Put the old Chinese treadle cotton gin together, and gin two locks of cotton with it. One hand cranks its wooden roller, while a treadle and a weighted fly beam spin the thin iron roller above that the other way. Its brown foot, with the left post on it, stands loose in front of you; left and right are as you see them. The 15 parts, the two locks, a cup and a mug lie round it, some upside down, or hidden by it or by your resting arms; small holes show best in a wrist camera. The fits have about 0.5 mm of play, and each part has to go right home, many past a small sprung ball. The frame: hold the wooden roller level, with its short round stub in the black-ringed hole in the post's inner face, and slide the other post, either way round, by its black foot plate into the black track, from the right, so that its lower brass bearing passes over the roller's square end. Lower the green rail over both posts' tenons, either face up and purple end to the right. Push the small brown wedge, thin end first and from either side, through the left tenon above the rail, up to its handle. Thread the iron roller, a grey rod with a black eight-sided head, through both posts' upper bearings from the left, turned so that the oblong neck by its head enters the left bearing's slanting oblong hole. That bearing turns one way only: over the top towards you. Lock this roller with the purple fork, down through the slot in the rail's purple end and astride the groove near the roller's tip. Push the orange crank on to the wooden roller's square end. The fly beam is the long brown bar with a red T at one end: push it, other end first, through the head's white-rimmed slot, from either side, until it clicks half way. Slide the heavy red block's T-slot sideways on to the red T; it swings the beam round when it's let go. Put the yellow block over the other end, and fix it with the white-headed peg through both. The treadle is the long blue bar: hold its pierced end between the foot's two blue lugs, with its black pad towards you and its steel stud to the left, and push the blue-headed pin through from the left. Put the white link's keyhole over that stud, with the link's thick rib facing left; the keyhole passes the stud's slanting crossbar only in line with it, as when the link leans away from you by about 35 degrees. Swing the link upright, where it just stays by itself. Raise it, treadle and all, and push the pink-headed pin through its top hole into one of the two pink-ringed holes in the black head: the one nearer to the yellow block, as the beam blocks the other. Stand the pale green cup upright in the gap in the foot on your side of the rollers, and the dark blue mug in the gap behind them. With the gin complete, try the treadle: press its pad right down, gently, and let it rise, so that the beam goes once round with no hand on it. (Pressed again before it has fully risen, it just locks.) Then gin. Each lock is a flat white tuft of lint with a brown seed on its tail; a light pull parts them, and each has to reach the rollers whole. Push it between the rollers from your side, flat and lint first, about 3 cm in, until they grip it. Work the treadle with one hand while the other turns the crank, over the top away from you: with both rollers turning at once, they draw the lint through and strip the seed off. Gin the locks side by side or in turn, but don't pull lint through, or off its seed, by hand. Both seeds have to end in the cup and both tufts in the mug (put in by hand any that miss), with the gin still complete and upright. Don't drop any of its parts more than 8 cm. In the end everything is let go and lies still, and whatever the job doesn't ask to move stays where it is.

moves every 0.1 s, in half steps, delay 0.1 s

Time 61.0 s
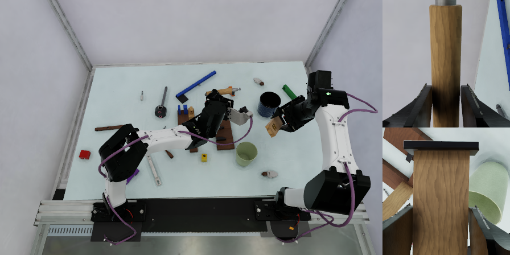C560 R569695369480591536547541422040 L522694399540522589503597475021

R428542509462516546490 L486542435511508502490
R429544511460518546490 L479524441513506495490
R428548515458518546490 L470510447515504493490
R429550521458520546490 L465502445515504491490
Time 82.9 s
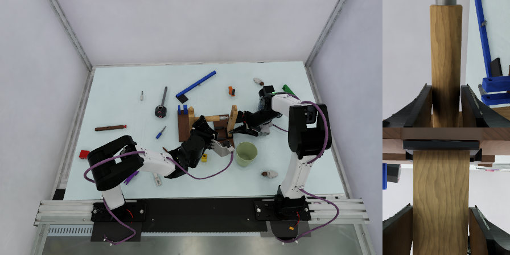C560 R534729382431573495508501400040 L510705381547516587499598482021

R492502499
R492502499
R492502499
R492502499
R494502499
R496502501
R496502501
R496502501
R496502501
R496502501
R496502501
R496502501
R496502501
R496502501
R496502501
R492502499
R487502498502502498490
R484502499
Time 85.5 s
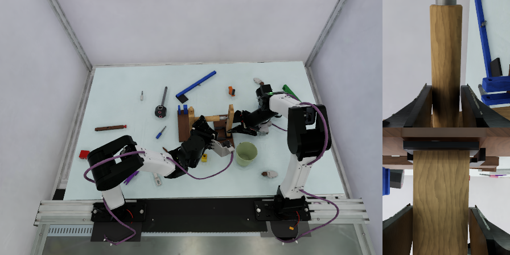C560 R532729382435576496506500400040 L510705381547516587499598482021

R476502492499498506490
R476502492499498506490
R476502492499498506490
R476502492499498506490
R476502492499498506490
R476502492499498506490
R476502492499498506490
R476502492501498506490
R476502492501498506490
R476502492501496506490
R476502492499496508490
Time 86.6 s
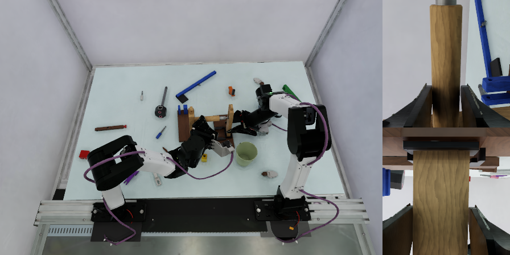C560 R532729382435576496506500400040 L510705381547516587499598482021

R476502492499496508490
R487500494499496508490
R496498499502496510490
R495500497502496510490
R495502497502496510490
R491502496500496510490
R491502494500496510490
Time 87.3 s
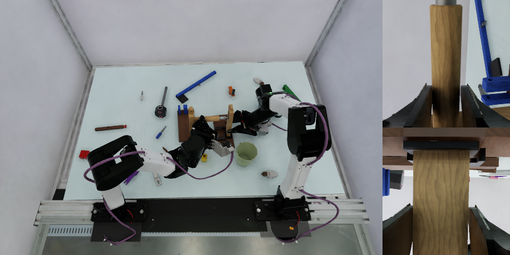C560 R532729382435576496506500400040 L510705381547516587499598482021

R492502491500496510490
R492502491500496510490
R492500489500496510490
R492498489500496510490
R492498491500496510490
R492496491500496510490
R490496492500496510490
R491494494500496510490
R491496496500496510490
R491496498502496510490
R487498494500496510490
R480498491500496510490
R476498492500496510490
R472498493500496510490
R474498491500496510490
R474498491500496510490
R474498493500496510490
R474498493500496510490
R474498493500496510490
R474498493500496510490
R474498491500496510490
R474498491500496510490
R474498493500496510490
R474498491500496510490
R474498491500496510490
R474498491500496510490
R474498493500496510490
R479498494500496510490
R485500495500496510490
R489498498500496510490
R494498499499496508490
R494502499499498508490
R494504499502498510490
R493504497502496510490
R493504493500496510490
R492504489499496508490
R492504487499496508490
R492502487499496508490
R491500485499496508490
R492498487499496508490
R492494489499496508490
R492494491500496510490
R493494495502496510490
R491494496502496510490
R491496498502496510490
R489498494502496510490
R486500492502496510490
R480500491502496510490
R480500491499496508490
R476498492499496508490
R472500491499496508490
R474498491500496510490
R474500491500496510490
R474498491500496510490
R474500491500496510490
R474498491500496510490
R474500491499496508490
R474500491499496508490
R474500491500496510490
R474500491500496510490
R474500491500496510490
R474500491500496510490
R474500491499496508490
R474500491500496510490
R483500495501498506490
R489500496501498504490
R496500499500498502490
R500502500500500500490
R504502499500498502490
R510502498501498504490
R514502497501498508490
R511502496501496508490
R511502496501496506490
R511502496501498506490
R509502496
R509502496
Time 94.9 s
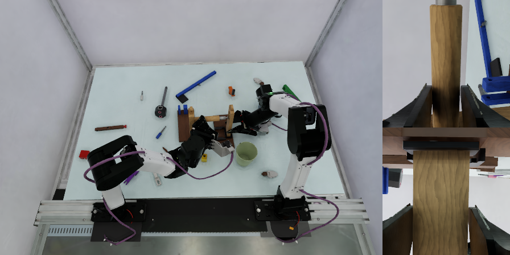C560 R532729382434575496507501400040 L510705381547516587499598482021

R509502496
R509502496
R505502495
R501502494
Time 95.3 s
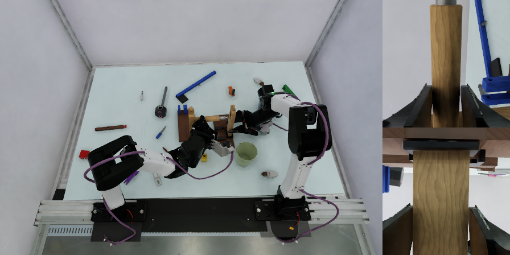C560 R534729383434575497507502400040 L510705381547516587499598482021

R497502494
R497502494
R497502494
R497502494
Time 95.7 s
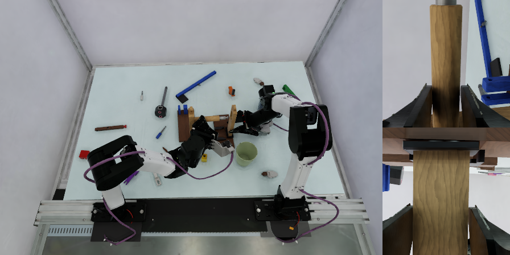C560 R534729382433574497507502400040 L510705381547516587499598482021

R497502494
R497502494
R497502496
R497502496
R497502496
R491502496
R486502492
R487502494
R491502496
R491502496
R491502496
R491502496
R491502496
R491502496
R491502496
R491502496
R491502496
R491502496
R491502496
R491502496
R491502496
R491502496
R489502494
R487502494
R487502494
R487502494
R487502494
R487502494
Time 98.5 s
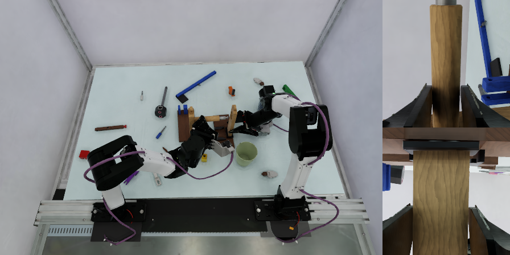C560 R534729382432574497506502400040 L510705381547516587499598482021

R487502494
R487502494
R487502494
R487502494
R487502494
R487502494
R487502494
R487502494
R487502494
R487502494
R487502494
R484502493
R482502491
R482502491
R482502491
R484502491
R482502493
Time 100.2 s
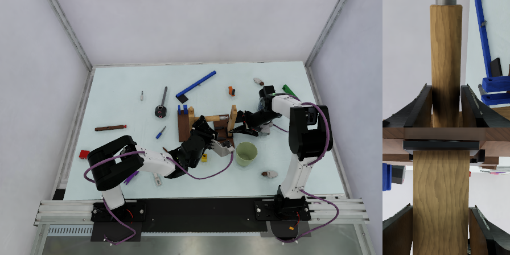C560 R534729382432574498505502400040 L510705381547516587499598482021

R482502493
R482502493
R482502493
R482502491
R482502491
R484502493
R484502491
R482502491
R482502491
R482502491
R484502493
R480502491
R478502490
R474502491
R470502491
R468502492
R470502491
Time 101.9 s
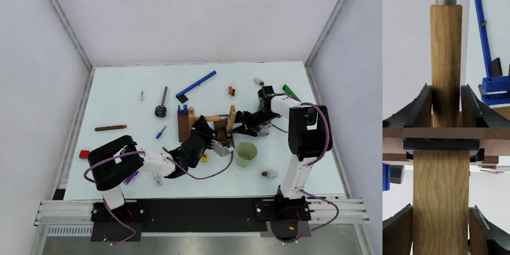C560 R532729382432573497506501400040 L510705381547516587499598482021

R470502493
R471500495
R475500495
R479500496
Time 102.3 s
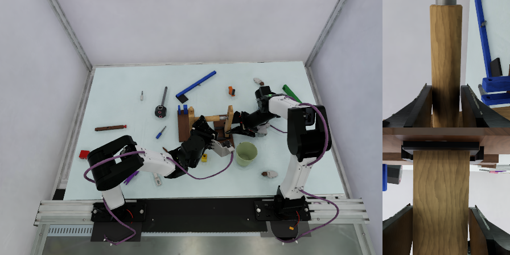C560 R530729382432573497506501400040 L510705381547516587499598482021

R483500495
R483500495
R483500495
R483500495
R485500495
R485500497
R483500495
R483500495
R485500495
R485500497
R483500495
R481502495
R477502494500498500490
R468502494499498504490
